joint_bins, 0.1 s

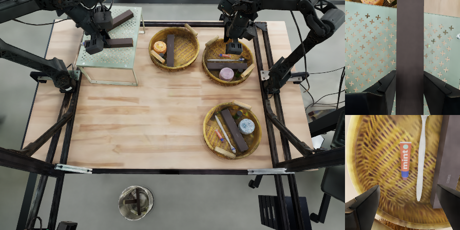R joints -45 88 57 -55 -5 136, 178 -257 80, -1 13 -99, -100 2 2, 63. L joints 30 67 64 -68 9 24, 99 240 197, 3 -37 -93, -100 -8 0, 27. Camera -438 -11 854, 34 0 -94, 0 -100 0

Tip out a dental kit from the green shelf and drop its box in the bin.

128 127 132 123 128 128 200 128 129 132 125 128 128 71
